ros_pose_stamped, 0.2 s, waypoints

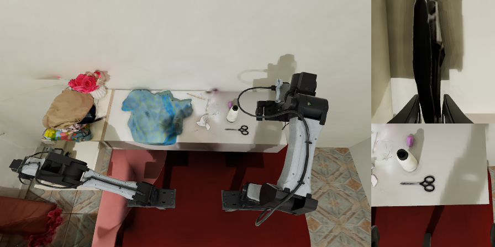R 276 -254 419, 46 2 -89, -1 -100 -2, 98. L 139 703 51, 31 6 -95, 0 -100 -6, 22. Camera -106 47 1062, 46 2 -89, 3 -100 -1
right_pose: {position: {x: 0.2764, y: -0.2537, z: 0.4193}, orientation: {x: -0.971, y: 0.006, z: -0.238, w: 0.009}}
right_gripper: {position: 0.0981}
left_pose: {position: {x: 0.1387, y: 0.7025, z: 0.0505}, orientation: {x: -0.987, y: 0.006, z: -0.157, w: 0.030}}
left_gripper: {position: 0.0219}

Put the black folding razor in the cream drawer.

right_pose: {position: {x: 0.2765, y: -0.2537, z: 0.4195}, orientation: {x: -0.971, y: 0.006, z: -0.239, w: 0.009}}
right_gripper: {position: 0.0982}
left_pose: {position: {x: 0.1387, y: 0.7025, z: 0.0505}, orientation: {x: -0.987, y: 0.006, z: -0.157, w: 0.029}}
left_gripper: {position: 0.0182}
